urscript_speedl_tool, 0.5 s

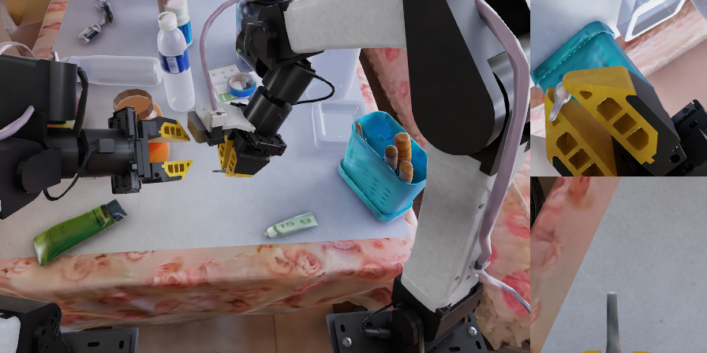R -28 470 342, -47 81 -34, -48 9 87, 10. L -93 410 323, 75 49 44, -11 -56 82, 25. Camera 608, 5 82 57, 100 -6 0

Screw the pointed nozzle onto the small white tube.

speedl(in_tool([0.001, 0.001, -0.001, 0.00, 0.01, 0.00]), a=5) # right
rq_move(248) # right
speedl(in_tool([0.001, 0.000, -0.001, 0.00, 0.00, 0.00]), a=5) # left
rq_move(187) # left
